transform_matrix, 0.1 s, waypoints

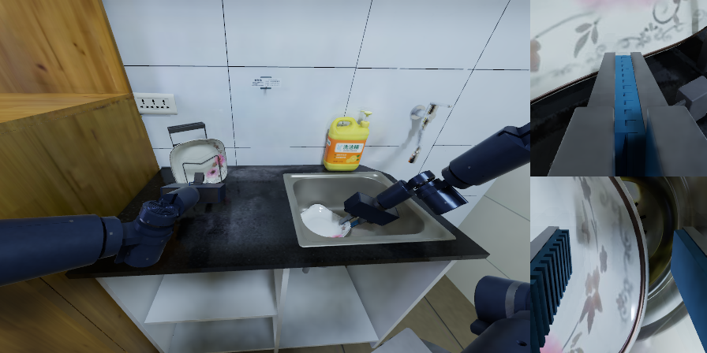R 496 -538 33, 41 20 -89, -42 -83 -38, 36. L 712 -48 206, 84 -34 -41, -38 -93 0, 0. Base. Head -23 31. Camera 143 -29 572, 79 -33 -52, -38 -92 1
right matrix: 0.812 -0.415 0.410 0.496 -0.524 -0.828 0.199 -0.538 0.257 -0.376 -0.890 0.033; gripper: 0.036
left matrix: 0.383 -0.375 0.844 0.712 -0.152 -0.927 -0.343 -0.048 0.911 0.004 -0.412 0.206; gripper: 0.000
base: 0.000 0.000 0.000
head: -0.401 0.550

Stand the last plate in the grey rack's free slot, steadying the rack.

right matrix: 0.812 -0.414 0.412 0.496 -0.523 -0.828 0.200 -0.538 0.259 -0.378 -0.889 0.033
left matrix: 0.381 -0.379 0.843 0.711 -0.158 -0.925 -0.344 -0.048 0.911 -0.002 -0.413 0.206
base: 0.000 0.000 0.001
head: -0.399 0.549
